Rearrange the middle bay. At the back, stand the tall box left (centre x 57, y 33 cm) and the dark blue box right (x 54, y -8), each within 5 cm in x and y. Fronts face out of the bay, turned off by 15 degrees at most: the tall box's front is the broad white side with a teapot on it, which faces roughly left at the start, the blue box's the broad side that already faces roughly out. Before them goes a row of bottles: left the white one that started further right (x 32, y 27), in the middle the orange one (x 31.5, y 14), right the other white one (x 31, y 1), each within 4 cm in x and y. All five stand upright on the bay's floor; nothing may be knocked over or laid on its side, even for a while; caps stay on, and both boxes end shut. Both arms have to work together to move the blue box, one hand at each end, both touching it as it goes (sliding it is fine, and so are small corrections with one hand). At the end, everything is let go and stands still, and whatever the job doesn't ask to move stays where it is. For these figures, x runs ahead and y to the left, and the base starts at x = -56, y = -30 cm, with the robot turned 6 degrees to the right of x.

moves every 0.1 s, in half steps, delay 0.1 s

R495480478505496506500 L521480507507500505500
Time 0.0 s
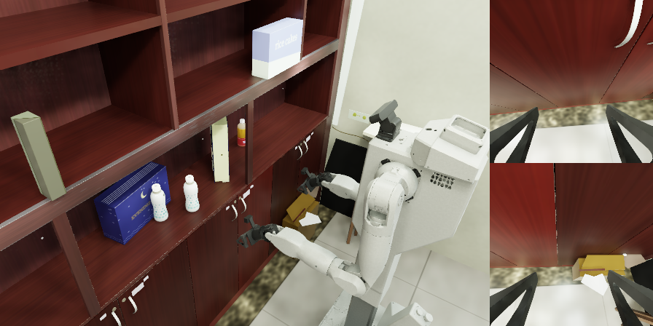C534 R588851704445563555561485578090e701820603 L497850593434561544563515576089e621820504 E500538

R496466457507494512500 L539460510512500511500
R498458443507490515500 L554450516516500513500
R504468441506490513500 L561458515516502510500
R501466443506492513500 L557456513516502510500
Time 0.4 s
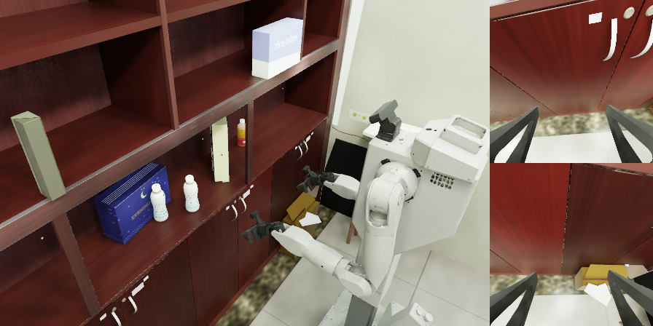C534 R586842697436553556558486580090e705819599 L504841595430552549563513577089e628820502 E500538

R498464443507492515500 L553454512514500512500
R496460444507490515500 L551452513514500512500
R498464443506490513500 L552454514516500510500
R500462446504490515500 L553454512516500510500
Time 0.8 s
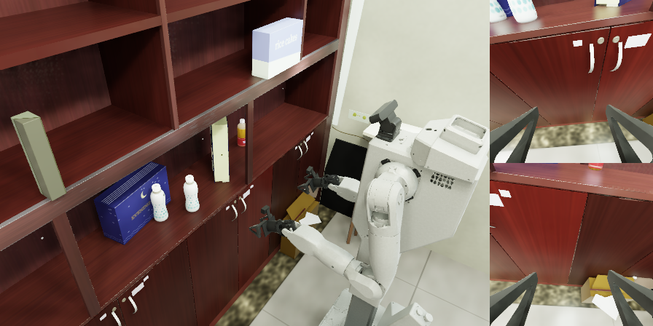C534 R584832686427542554554488583090e711819593 L514831598426540555563511577089e638819500 E500538

R500460446505490516500 L553454512516502510500e541492477
R499462444505492516500 L554452513517502512500e536490474
R498464443503490516500 L550452511516502513500
R497462446503490516500 L547454508514502512500
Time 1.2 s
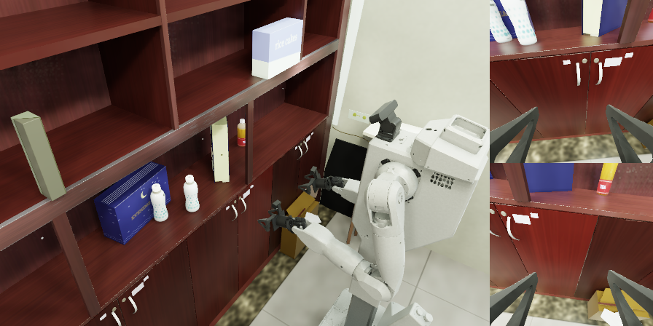C534 R582823675419530550549490587090e717818588 L525820602424526560563507577089e646817497 E500538

R499460447503490516500 L549454510516502510500
R497462446503490516500 L549452510516502510500
R496462444501488517500 L550452511516502510500e522490477
R496462444501488517500 L550452511517502509500e517490473
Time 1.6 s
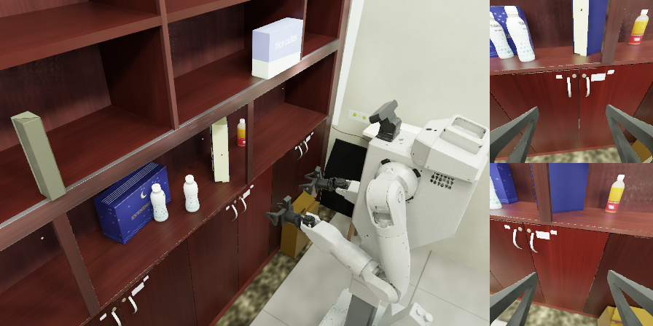C534 R581813664412517544543494590090e721816584 L535810605424513564565504576089e653815493 E500538

R497460448503490516500 L550452511516504510500
R498470456500492513500 L531468503511502507500
R499480467499494508500 L518482501505500503500
R501486476498494507500 L510490500504500502500
